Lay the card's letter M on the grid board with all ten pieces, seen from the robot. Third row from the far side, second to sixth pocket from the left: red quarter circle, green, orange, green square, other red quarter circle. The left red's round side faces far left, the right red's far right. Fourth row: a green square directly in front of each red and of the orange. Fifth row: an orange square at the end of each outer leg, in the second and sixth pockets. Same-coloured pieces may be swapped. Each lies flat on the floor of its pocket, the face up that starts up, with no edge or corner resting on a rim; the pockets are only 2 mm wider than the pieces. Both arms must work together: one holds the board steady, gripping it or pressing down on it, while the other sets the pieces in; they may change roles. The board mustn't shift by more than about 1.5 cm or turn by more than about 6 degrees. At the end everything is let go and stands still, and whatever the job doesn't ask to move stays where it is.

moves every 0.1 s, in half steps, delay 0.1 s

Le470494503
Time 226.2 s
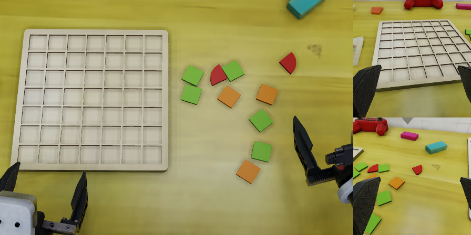C572 R552653303476528593597504524083e540647220 L464656284520530593598496481082e452638196

Le442486507
L504500500e425480513
L504498500e428478521
L504498500499498494500e428474527
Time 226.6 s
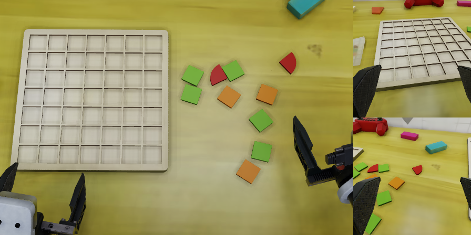C572 R552653303476528593597504524083e540647220 L463657284520531593598499480082e443635198

Le431472534
L502500500499498494500e437472540
Le442470545
Le446468551
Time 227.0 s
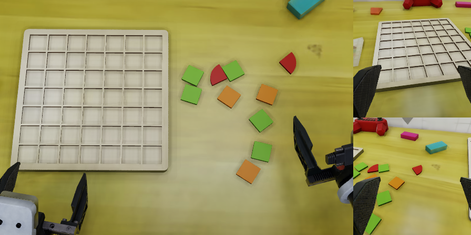C572 R552653303476528593597504524083e540647220 L464656284520531593598498479082e432630204

hold
L498504500
L496502500
L496500502
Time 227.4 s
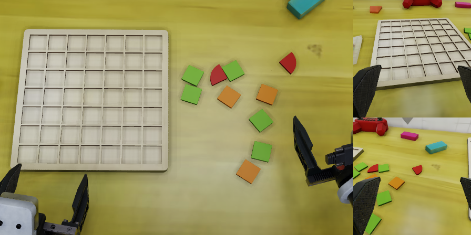C572 R552653303476528593597504524083e540647220 L464657283520531593598496480082e426627209

L496498502
L496500502
L496498502
L496498502
L496498502
L496498502
L496498502
L496498502
L496498502
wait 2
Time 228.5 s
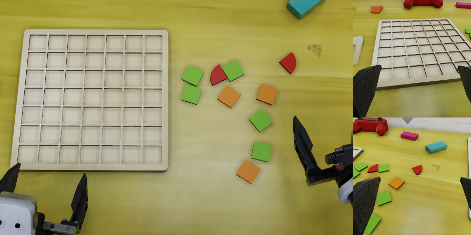C572 R552653303476528593597504524083e541647220 L464656284520531593598496480082e426627209

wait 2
Re525494486
Re552484473
R496498500e569476468
R492496503e570470474
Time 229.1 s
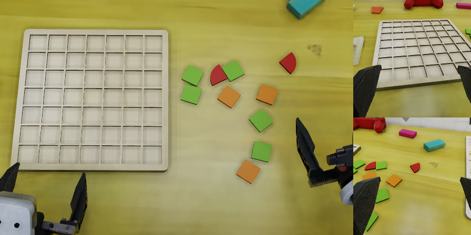C572 R553654302477530593597503524083e547644217 L464656284520531593598496481082e426627209

R492496503503498506500e568464480
R496494502e569458486
R498494502e566454492
R500496502e552458497
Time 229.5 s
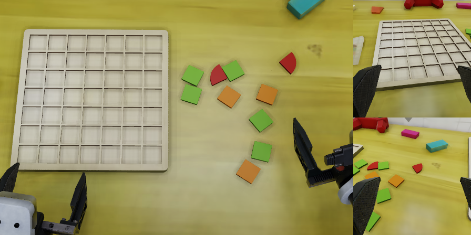C572 R551654302475529592597503525083e558638214 L464656284520531593598496481082e426627209

R502496502
R506496501
R508494501
R510494501
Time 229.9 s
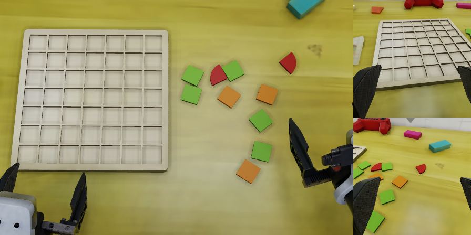C572 R550654302474528592597505525083e563635214 L464656284520531593598496481082e426627209

R510494501
R510494501
R510494503
R510494503
R510494503
R510494503
R510492503
R510494503
R506494501
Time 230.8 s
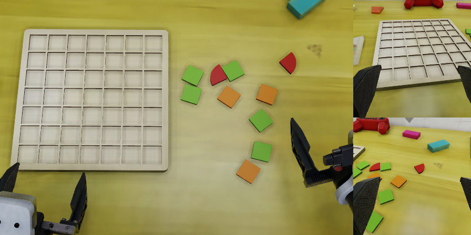C572 R551654302475529592597505525083e563635214 L464656284520531593598496481082e426627209

R506496501
R504496502
R504496502
R504496502
R504496502
R504496502
R504496502
R504496502
R504496502
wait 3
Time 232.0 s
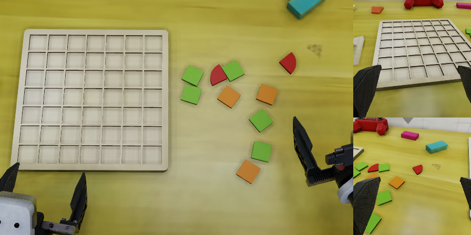C572 R552653303476528593597504524083e563635214 L464656284520531593598496481082e426627209

hold
R478504506496498498460 L495510510492496503471
R455508514492496497460 L490520519486494503471
R429518518486490495473 L486530525476490506482
R419524517481488494492 L484534524472490506500
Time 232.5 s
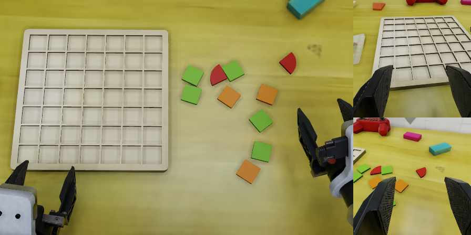C572 R546653305474531592596504526044e563636218 L462659287516537592599497484054e426629212

R427526513479488494500 L486532519474490506500
R425526515479488494500 L487528515478492504500
R421530515477488494500 L489526515478492504500
R419530515477488494500 L487528515478490504500
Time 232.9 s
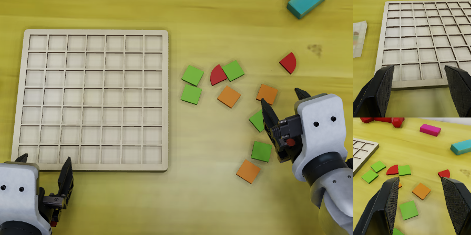C572 R535655309470539587595503531043e562637226 L461663290511548587599498488053e426630217

R421536513477488492500 L489526513480492502500
R421540513475486490500 L489526511482492502500
R437534510481488492500 L491518509486494501500
R441536509481490490500 L495518509490496503500
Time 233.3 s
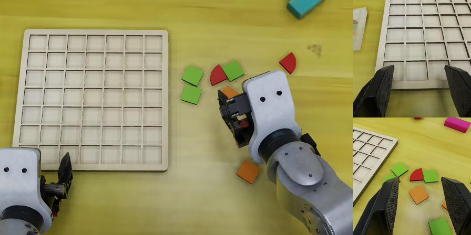C572 R520659313465550579592502539043e556639238 L459667292507558581600498493053e427632222

R441538509481490492500 L495518507494496503500
R453528508485492493500 L497512506
R464528505489494493500 L498512502
R464528505491494495500 L500508504
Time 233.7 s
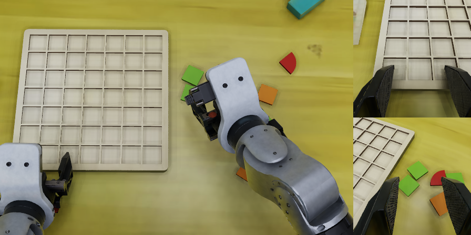C572 R513664315464558573591503542043e551639245 L459670292505561579600498495053e428633223

R468520505496494496500 L500506504
R478520504 L500506500
R480518504 L502510496
R482510504 L501516492
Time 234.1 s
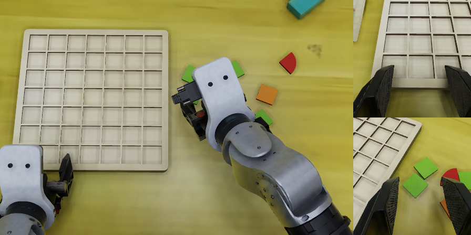C572 R510668316464561571590502543043e549639246 L459671292504560580600498496053e428634223

R486502501 L501520490
R490496501 L501524486
R488496501 L502528482494502503500
R488496501 L502532480492502503500
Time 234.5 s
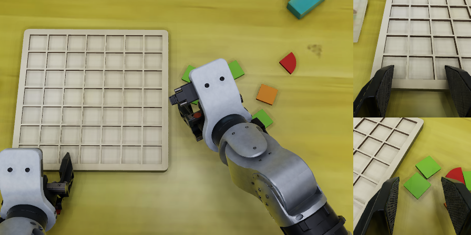C572 R510669316465561571590502543043e549640246 L459671293504556583600497497053e429634221

R490496501 L502534478490502503500
R490496501 L502534478490504503500
R490496501 L502534478488504503500
R490496501 L502534478486504503500
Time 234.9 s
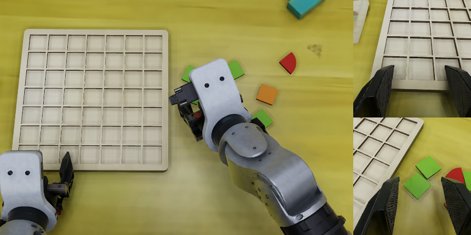C572 R510669316465561571590502543043e549640246 L459671293504554584600498497053e429635221

R490496501 L502534476486504503500
R492496501 L502534476486504501500
R494498501 L502534476484504503500
R496498500 L502534476484502503500
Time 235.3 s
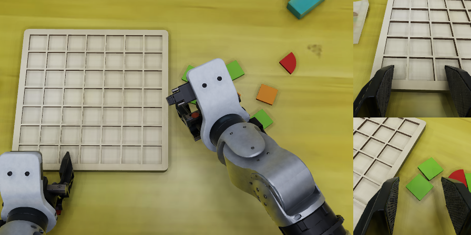C572 R509668316464561571590502544043e548640246 L459671293504553584600497497053e429635220

L502534476484504503500
L502534476484502503500
L502534476484504503500
L502534476484504503500
L502534476484504503500
L502534476484504503500
L502534476484504503500
R502520500 L502534476484502503500
R504540502 L502534476484502503500
R504542500 L502534476484502503500
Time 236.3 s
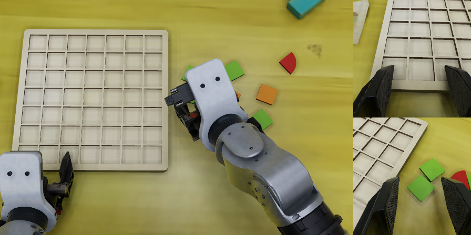C572 R508671316463560571590502544043e548640246 L459671293504553584600497497053e429635220

R504532498 L502534476484504503500
R502516496 L502534476484504503500
R502510498 L502534476484504503500
R502506498500502498484 L502534476484504503500
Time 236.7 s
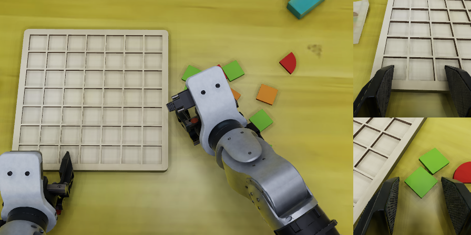C572 R509674316464560571590502544043e548640245 L459671293504553584600497497053e429635220

R502504498498502498484 L502534476484504503500
R502504496498502500491 L502534476484504503500
R502504496498500500493 L502534476484504503500
R502504498498500500493 L502534476484504503500
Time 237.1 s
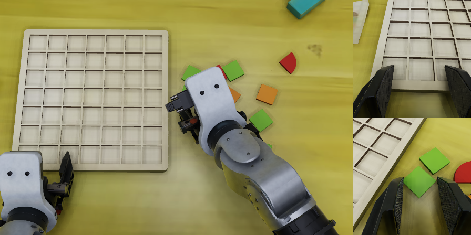C572 R509674316464560571590501544033e548641245 L459671293504553584600497497053e429635220

R504504498498500500493 L502534476484502503500
R504496498 L502534476484502503500
R504488498 L502534476484504503500
R504476498 L502534476484504503500
R504468500 L502534476484504503500
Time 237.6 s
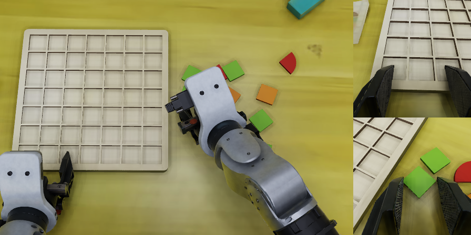C572 R508673315464561571590501544033e548640246 L459671293504553584600497497053e429635220

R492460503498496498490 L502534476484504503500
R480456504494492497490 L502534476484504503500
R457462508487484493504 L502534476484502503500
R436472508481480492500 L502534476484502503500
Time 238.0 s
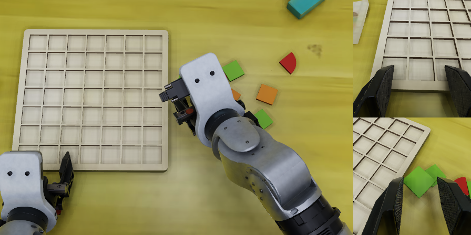C572 R505664317462562568587500549028e546637251 L459671293504553584600497497053e429635220

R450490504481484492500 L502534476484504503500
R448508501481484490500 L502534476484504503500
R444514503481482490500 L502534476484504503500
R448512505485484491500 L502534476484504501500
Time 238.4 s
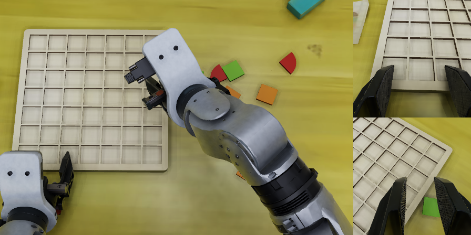C572 R493661319457569558581501559027e539632260 L459671293504553584600498497053e429635220

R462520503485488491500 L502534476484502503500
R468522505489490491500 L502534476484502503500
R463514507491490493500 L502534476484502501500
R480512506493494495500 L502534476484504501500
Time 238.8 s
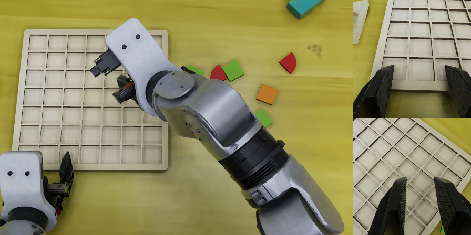C572 R486663320456574550576501565027e533627265 L459671293504553584600498497053e429635220

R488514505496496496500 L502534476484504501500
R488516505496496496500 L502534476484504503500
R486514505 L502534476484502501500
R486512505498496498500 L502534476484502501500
